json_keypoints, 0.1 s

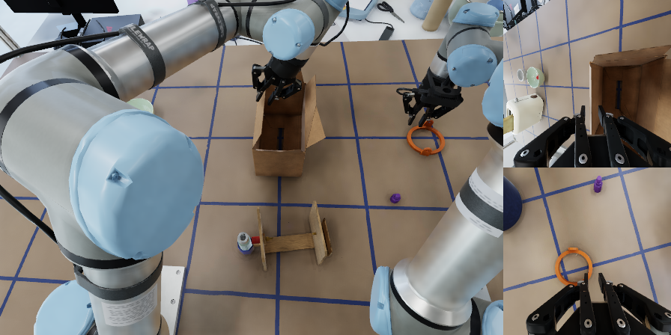R 566 -410 66, -13 3 -99, 26 97 0, 26. L 544 40 197, 0 43 -90, -3 -90 -43, 30. Camera 1 -2 775, 49 10 -87, 6 -100 -8
{"right": {"points": [581.7, -414.1, 184.6, 559.7, -432.1, 65.8, 571.6, -387.9, 65.7]}, "left": {"points": [543.6, -11.1, 305.1, 543.3, 17.6, 186.0, 544.7, 63.0, 207.4]}}

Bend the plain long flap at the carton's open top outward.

{"right": {"points": [581.7, -414.0, 184.3, 559.6, -431.9, 65.5, 571.4, -388.0, 65.4]}, "left": {"points": [544.2, -7.5, 302.0, 544.2, 21.4, 182.8, 545.6, 66.6, 204.3]}}
